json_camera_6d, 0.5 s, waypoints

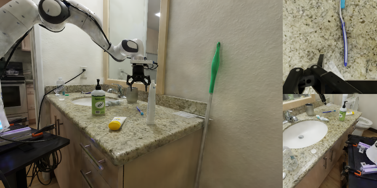R -16 -13 869, 3 97 -24, -99 -1 -13, 88. Camera 221, 4 -99 -15
{"arm": {"position": [-0.016, -0.013, 0.869], "rotation": [0.131, -0.245, -0.961, -0.991, -0.005, -0.134], "gripper": 0.088}}

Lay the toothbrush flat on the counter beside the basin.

{"arm": {"position": [-0.020, -0.018, 0.871], "rotation": [0.146, -0.241, -0.960, -0.989, -0.018, -0.146], "gripper": 0.088}}
